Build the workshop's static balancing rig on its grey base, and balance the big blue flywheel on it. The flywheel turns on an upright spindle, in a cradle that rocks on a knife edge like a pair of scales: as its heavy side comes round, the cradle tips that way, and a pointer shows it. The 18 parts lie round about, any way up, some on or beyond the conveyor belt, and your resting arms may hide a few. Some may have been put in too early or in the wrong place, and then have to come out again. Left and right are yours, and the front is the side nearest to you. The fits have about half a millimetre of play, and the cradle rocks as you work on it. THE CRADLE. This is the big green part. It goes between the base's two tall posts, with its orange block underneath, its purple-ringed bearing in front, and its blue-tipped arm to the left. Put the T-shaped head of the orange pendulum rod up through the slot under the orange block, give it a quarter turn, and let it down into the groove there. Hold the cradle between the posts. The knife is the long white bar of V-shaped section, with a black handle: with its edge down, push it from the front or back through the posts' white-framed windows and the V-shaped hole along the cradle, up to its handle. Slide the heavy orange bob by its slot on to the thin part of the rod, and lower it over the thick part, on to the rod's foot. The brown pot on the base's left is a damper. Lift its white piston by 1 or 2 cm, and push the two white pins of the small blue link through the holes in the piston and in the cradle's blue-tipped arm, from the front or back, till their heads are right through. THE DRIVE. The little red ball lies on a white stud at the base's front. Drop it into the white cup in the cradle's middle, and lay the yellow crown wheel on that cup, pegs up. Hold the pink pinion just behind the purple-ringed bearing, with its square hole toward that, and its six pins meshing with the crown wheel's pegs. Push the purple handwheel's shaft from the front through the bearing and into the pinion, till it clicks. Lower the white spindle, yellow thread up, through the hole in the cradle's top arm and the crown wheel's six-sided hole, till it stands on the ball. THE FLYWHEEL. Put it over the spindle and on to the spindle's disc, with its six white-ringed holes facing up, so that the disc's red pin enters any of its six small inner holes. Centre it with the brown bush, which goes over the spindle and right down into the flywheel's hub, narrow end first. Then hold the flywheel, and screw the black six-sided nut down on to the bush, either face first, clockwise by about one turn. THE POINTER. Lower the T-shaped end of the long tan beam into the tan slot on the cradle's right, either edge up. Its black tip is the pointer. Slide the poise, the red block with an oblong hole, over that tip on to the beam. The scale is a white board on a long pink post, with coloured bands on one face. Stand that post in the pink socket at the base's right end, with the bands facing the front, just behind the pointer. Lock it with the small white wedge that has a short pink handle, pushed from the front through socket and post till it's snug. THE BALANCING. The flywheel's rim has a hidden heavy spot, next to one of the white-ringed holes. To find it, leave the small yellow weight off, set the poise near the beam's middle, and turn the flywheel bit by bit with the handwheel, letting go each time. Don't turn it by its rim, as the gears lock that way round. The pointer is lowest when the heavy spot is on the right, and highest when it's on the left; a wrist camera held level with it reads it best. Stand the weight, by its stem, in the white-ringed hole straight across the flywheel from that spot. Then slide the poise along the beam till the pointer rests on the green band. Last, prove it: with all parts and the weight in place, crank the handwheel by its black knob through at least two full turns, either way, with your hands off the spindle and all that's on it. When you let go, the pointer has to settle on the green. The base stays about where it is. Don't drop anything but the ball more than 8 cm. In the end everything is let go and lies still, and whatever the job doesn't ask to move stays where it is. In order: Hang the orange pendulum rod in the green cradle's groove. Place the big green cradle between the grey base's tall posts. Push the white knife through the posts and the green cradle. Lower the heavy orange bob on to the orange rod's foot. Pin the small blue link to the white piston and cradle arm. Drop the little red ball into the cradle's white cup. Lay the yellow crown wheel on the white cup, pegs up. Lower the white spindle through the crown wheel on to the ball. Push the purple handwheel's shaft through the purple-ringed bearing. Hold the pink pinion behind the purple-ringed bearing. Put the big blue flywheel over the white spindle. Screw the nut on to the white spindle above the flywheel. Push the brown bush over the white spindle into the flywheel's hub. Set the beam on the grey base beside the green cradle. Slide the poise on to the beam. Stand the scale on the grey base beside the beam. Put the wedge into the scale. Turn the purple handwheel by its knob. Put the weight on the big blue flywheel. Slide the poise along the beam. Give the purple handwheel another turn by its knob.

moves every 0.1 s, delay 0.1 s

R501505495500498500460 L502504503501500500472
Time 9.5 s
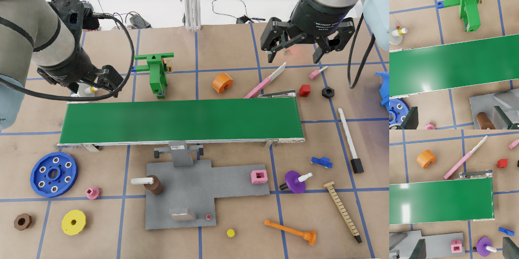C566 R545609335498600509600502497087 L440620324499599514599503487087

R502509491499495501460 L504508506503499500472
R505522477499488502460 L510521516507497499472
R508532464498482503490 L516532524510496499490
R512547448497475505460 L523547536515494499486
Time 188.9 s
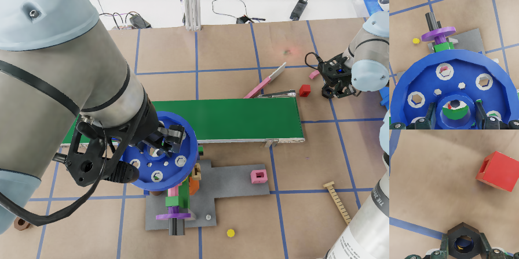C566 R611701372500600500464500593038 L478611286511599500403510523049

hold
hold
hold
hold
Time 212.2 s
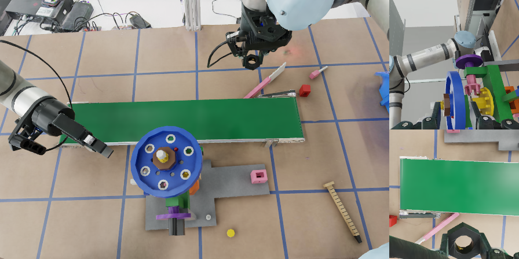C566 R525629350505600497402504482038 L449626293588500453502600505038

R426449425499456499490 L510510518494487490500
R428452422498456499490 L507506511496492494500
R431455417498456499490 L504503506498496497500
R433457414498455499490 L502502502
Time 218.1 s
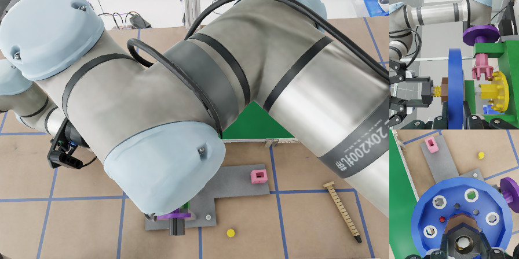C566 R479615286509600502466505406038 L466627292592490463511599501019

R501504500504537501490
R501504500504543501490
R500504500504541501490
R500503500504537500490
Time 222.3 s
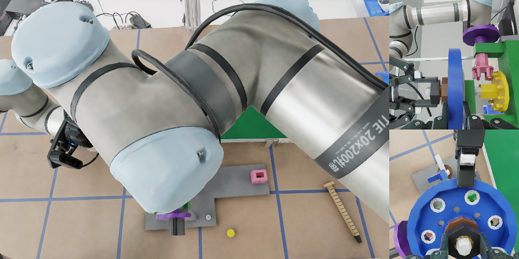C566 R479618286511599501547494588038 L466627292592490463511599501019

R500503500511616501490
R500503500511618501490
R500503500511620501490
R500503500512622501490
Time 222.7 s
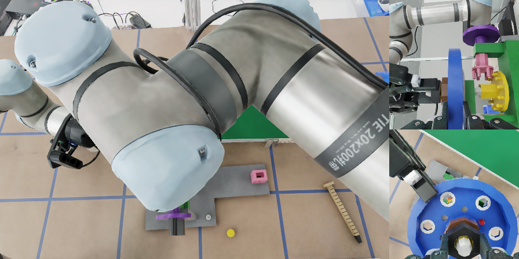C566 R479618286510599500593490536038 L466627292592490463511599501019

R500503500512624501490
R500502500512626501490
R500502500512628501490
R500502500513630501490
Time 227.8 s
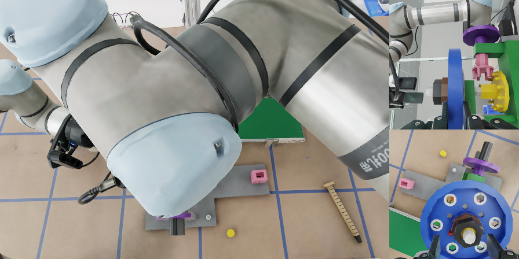C566 R485609286509600501408509461052 L466627292592490463511599501019

R578509505498501499490
R590518509498501500484
R597524513498501500500
R601531513497501500500
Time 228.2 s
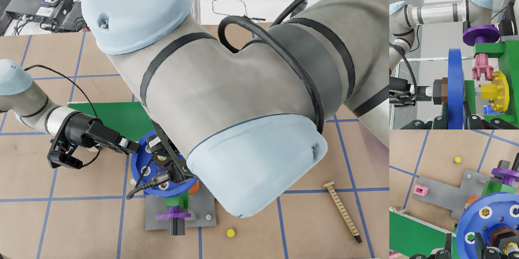C566 R502612288510600500408509462030 L466627292592490463511599501019

R602536512
R602540510497501500500
R601544507
R600548503498501501500
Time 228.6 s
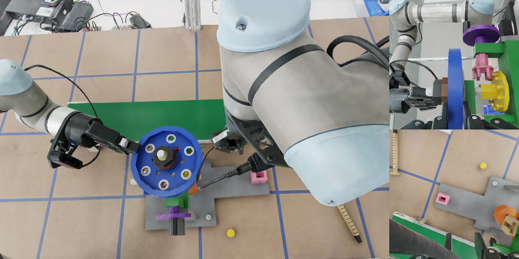C566 R527620291510599497408508462030 L466627292592490463511599501019

R599551499498502501500
R597554494498502501500
R595556490497502501500
R592559485497501502500
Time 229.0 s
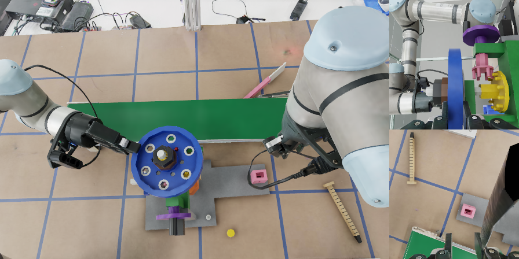C566 R554635291509599495407507464030 L466627292592490463511599501019

R590562480498501502500
R586565475498501502500
R583567471
R578570466498501502500
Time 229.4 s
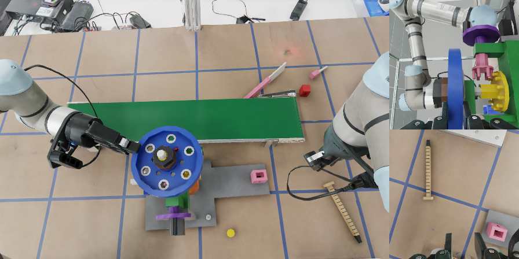C566 R573648287508599493407505464030 L466627292592490463511599501019

R574572462498501502500
R567574459498501502500
R561576457
R550570460499501502500
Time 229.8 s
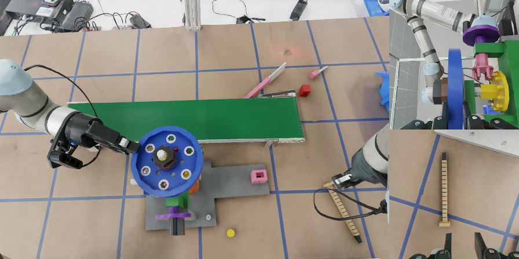C566 R592668277506599491406502465030 L466627292592490463511599501019

R540565464
R528551473
R519540481
R511526488
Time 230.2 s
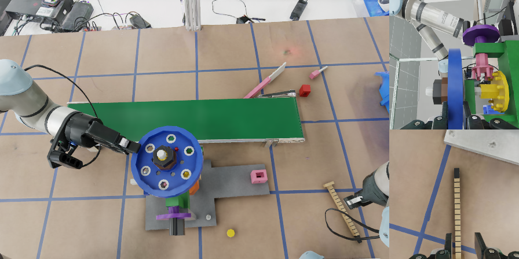C566 R600680270505599490406501466030 L466627292592490463511599501019

R506516493
R503508497
R501504499
hold
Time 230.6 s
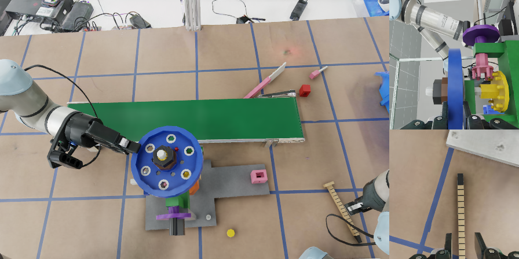C566 R601684269505599490406501466030 L466627292592490463511599501019

hold
hold
hold
hold
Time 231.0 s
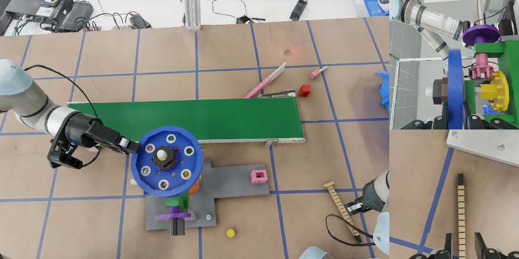C566 R601684269504599490406501466030 L466627292592490463511599501019

R501504498
R501508495
R503518491
R505526487
R505530486
R505532487
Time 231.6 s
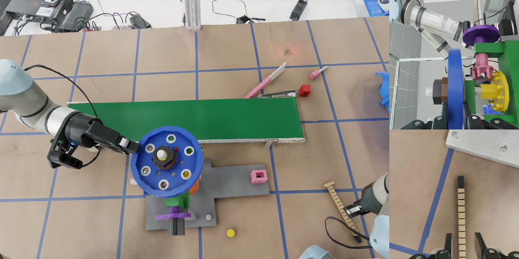C566 R602689266504599490406501466030 L466627292592490463511599501019

R504532489
R503531491
R502527493
R501523495
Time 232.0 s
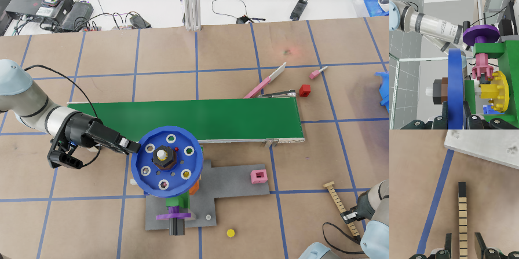C566 R603697264504599490406501466030 L466627292592490463511599501019

R501516497
R501510498
R501506499499501500470
R501503499499501500470
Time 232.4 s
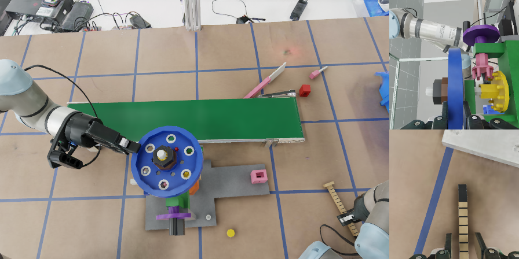C566 R603700263504599490406501466030 L466627292592490463511599501019

R500501499499501500470
hold
R500500500500500500481
R500500500500500500490
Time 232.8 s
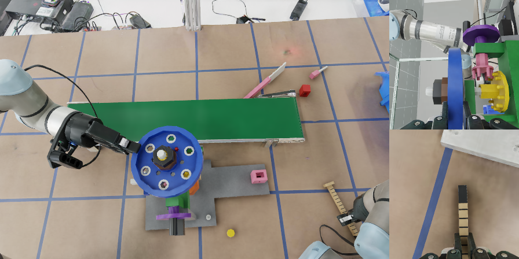C566 R603700263504599490406500467010 L466627292592490463511599501019

R500500500500499500490
R500500500500499500490
hold
hold
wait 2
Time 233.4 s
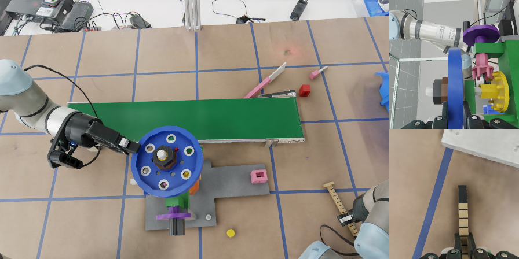C566 R603700263504599490406500466010 L466627292592490463511599501019

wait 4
R499494502
R499487504
R495475508500499500490
R491465512500498500490
R479460515500491499490
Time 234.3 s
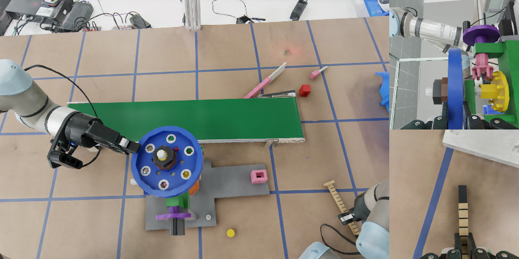C566 R602697264504599490406501465010 L466627292592490463511599501019

R468457516499486499490
R450453519499477498490
R436448522498469497490
R425444524497463497490
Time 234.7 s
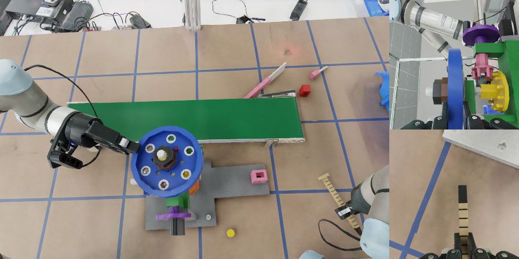C566 R592685270508599490414501450010 L466627292592490463511599501019

R417440526497459496490
R413438526497457496490
R411437526497457496490
R410437526497456496490
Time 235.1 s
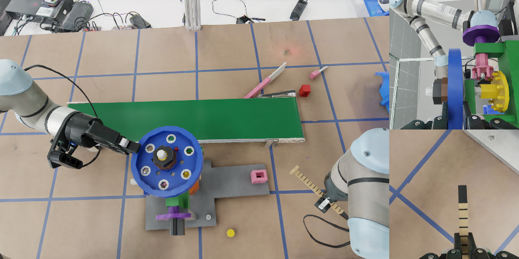C566 R574672275513599491433502426010 L466627292592490463511599501019

R410437526497456496490
R410437527497456496490
R409437527497456496490
R413440526497458496490
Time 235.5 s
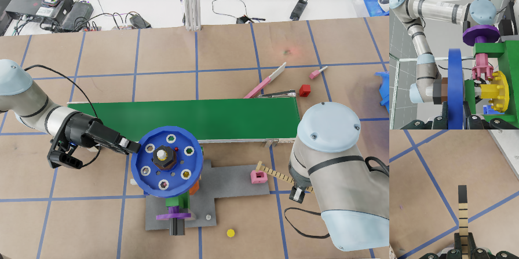C566 R550655283520598495468502405010 L466627292592490463511599501019

R418444524497460496490
R429454520498466497490
R438463516498472497490
R447478511499480498490
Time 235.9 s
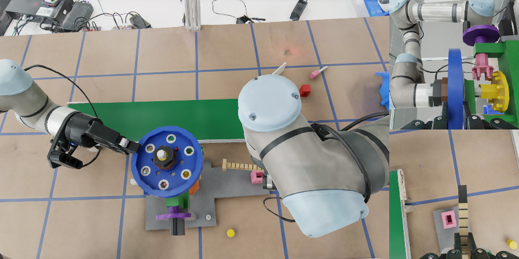C566 R532643288523597500498501400010 L466627292592490463511599501019

R454490506499487498490
R462499503499492499490
R469504501499496499490
R479505500
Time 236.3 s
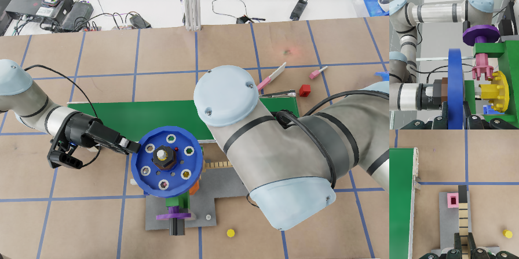C566 R523642289524597502506500400010 L466627292592490463511599501019

R487504499
R493503499
R496501500
R498501500
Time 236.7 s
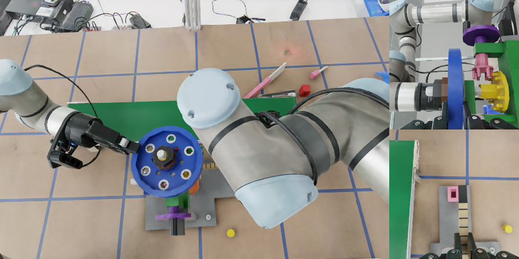C566 R520642289525597501507500400010 L466627292592490463511599501019

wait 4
R500500500497500500490
R500501500494500500490
R499501500491500500490
R500501500489501500490
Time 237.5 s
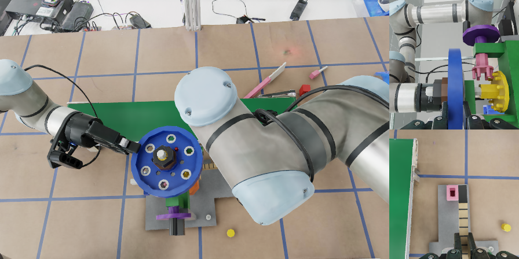C566 R520643289525597497507495400010 L466627292592490463511599501019

R500502500488501500490
R500502500488501500490
R500503500491501500490
R500504501494500500490
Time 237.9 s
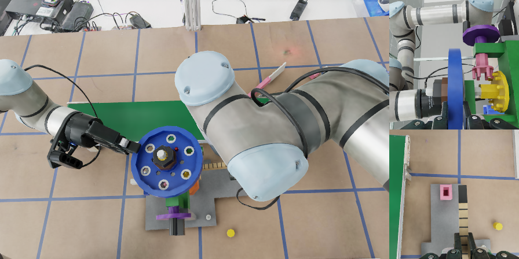C566 R520643289525596489506487401010 L466627292592490463511599501019

R501504501497500500490
R501503502
R501503502
R501502502502500500490
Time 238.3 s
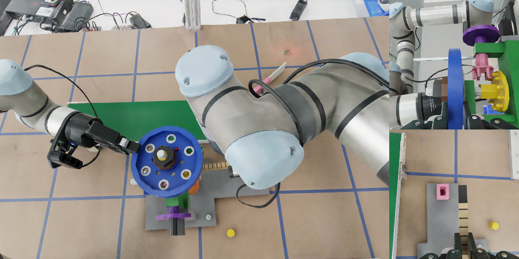C566 R520644289525596486506484401010 L466627292592490463511599501019

R501502502505500500490
R501502501508499501490
R501501500510499501490
R501501499511499501490
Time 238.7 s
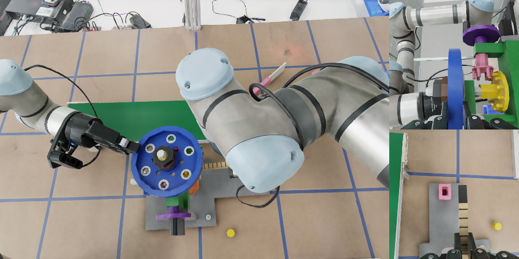C566 R520645289524597491506490401010 L466627292592490463511599501019

R501501499512499501490
R501502499510499500490
R501503499507499500490
R501503499505499500490
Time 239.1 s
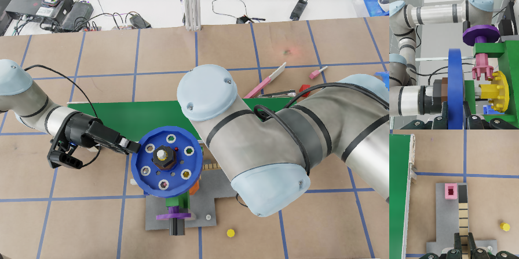C566 R520645289524597499507497400010 L466627292592490463511599501019

R501503499
R501503499
R501503499
R501503499
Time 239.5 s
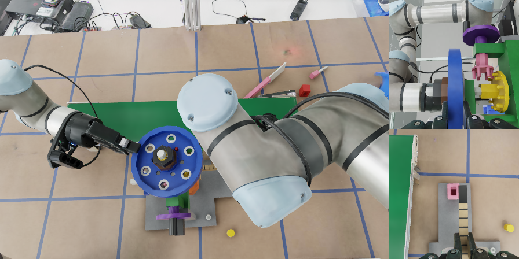C566 R520646289524597501508499400010 L466627292592490463511599501019

R501502499
hold
hold
hold
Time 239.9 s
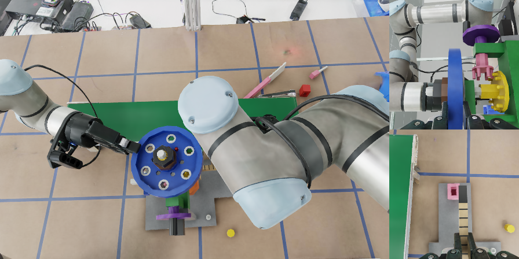C566 R520646289524597502508500400010 L466627292592490463511599501019

hold
R500499500500500499490
R500498500500500498490
R500497500500500497490
R500497500499500496490
R500499500499500497490
hold
R501502500
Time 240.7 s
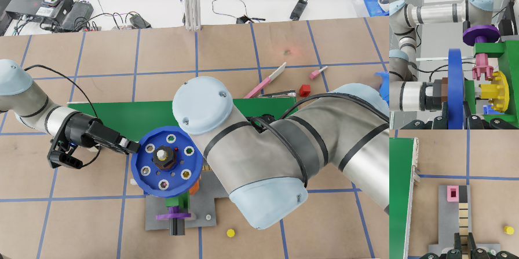C566 R520646289527596501508499400010 L466627292592490463511599501019

R501504500
R501504500
R501505500
R500505500
R500505501
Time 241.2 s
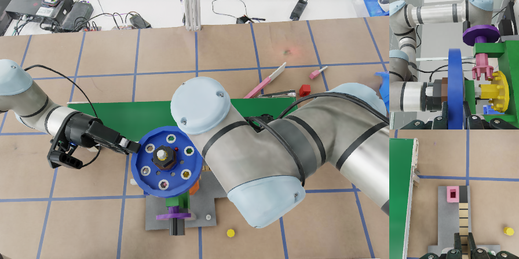C566 R520646289527596501508499400010 L466627292592490463511599501019

R500505501
R500504501
R500503501
hold
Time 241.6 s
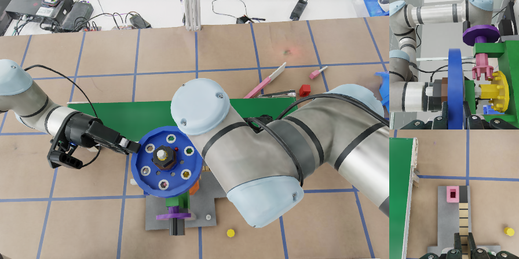C566 R520647289527596501508499400010 L466627292592490463511599501019

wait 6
R500501500500499499490
R500502501501499498490
R500502501
R500503500
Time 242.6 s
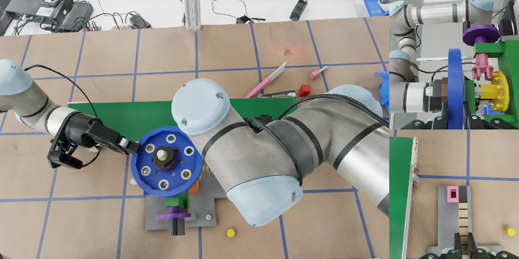C566 R520648289528596501508499400010 L466627292592490463511599501019

R500503500
R500504500
R500504499
R500503499
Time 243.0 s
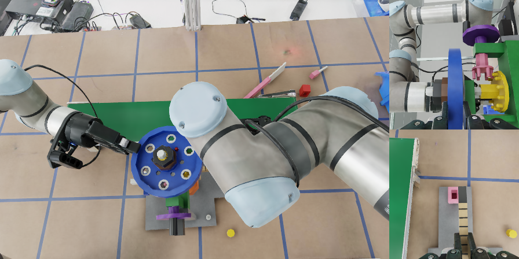C566 R520649289529596502509499400010 L466627292592490463511599501019

R500503500
R500503500
R500504500
R500504500
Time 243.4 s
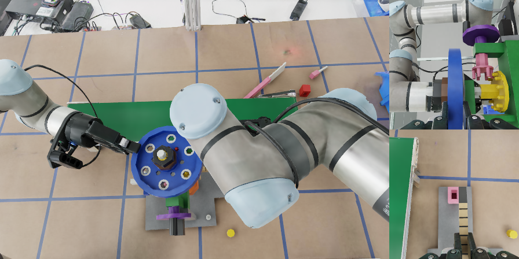C566 R520650289529596502509499400010 L466627292592490463511599501019

R500503500
R500503500
R500503500
R500503500
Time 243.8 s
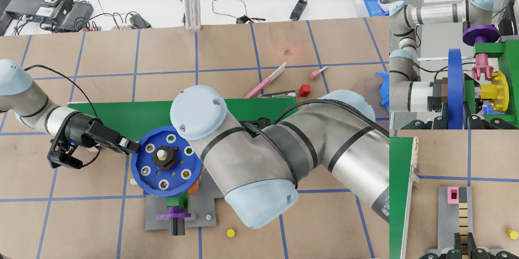C566 R521650289529596502509499400010 L466627292592490463511599501019

R500503500
R500503500
R500502500
hold
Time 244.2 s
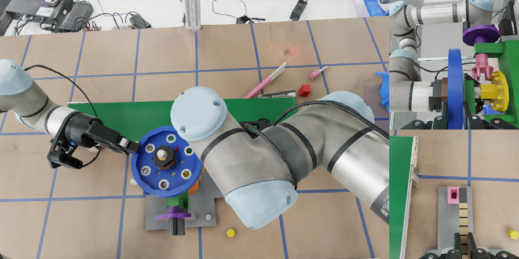C566 R521651289529596502509499400010 L466627292592490463511599501019

hold
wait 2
R500500500500500500514
R500500500500500500514
R500500500500500500514
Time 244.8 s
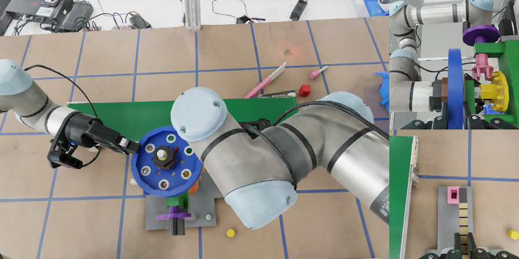C566 R520651289528596502509499400013 L466627292592490463511599501019

R500500500500500500514
R501500500500500500509
hold
hold
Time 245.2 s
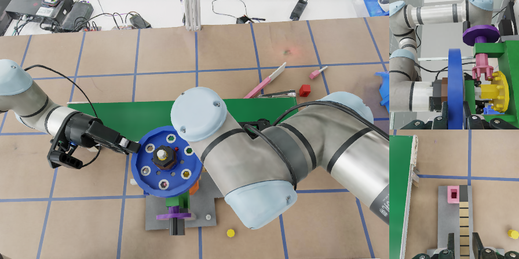C566 R521651289528596502508499400024 L466627292592490463511599501019

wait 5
R499500500499501503500
R498501500499501507500
R492502499498502518500
R486502499498502527500
R476501498498501539500
R467500498497501548500
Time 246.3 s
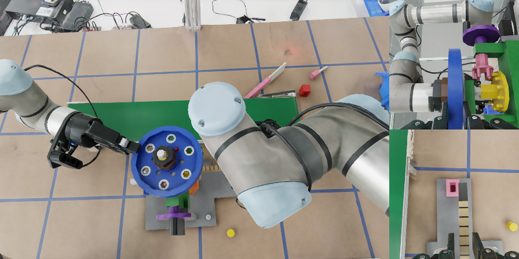C566 R519652289513599500507499400024 L466627292592490463511599501019

R459498498497500553500
R453496498497500556500
R453495499498500552500
R455494499499501547500
